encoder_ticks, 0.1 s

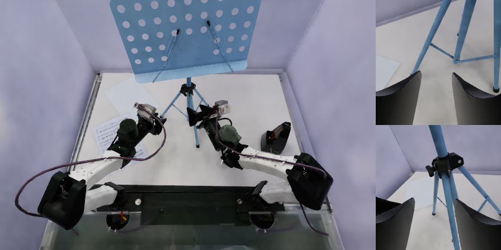R joints 50 75 35 52 24 13, 313 -30 281, 89 42 18, 46 -84 -30, 58. L joints -25 65 26 33 9 0, 329 126 192, 83 -55 -12, -55 -84 1, 45. Camera -165 2 957, 51 0 -86, 0 -100 0
2622,2896,2445,2636,2327,2192,58,1763,2791,2343,2423,2145,2048,45

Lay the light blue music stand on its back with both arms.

2595,2930,2473,2699,2270,2096,58,1722,2890,2328,2600,2124,2042,45
